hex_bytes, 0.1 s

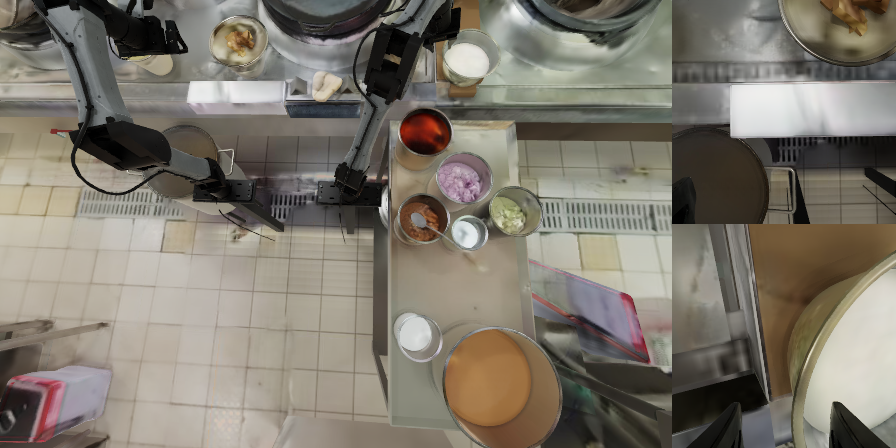R 271 710 674, 34 94 7, 94 -33 -13, 44. L -461 553 556, 2 89 45, 100 -2 -2, 98. Camera 870, -6 98 19, 100 6 0

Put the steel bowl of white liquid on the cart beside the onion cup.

8058008628008008008BE800800800800800800000
